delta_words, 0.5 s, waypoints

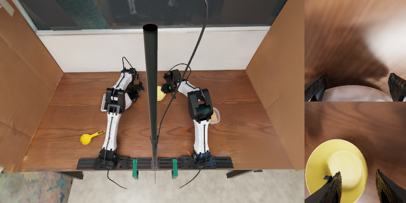R 82 886 701, -38 80 46, 91 25 33, 44. L -166 943 670, -2 100 -5, 50 -3 -86, 83. Camera 959, -1 83 56, 100 1 0

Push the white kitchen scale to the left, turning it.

R up 1 tipaway 0 close 1 L left 76 up 8 near 38 tipnear 1 ccw 2 tipleft 3 close 1
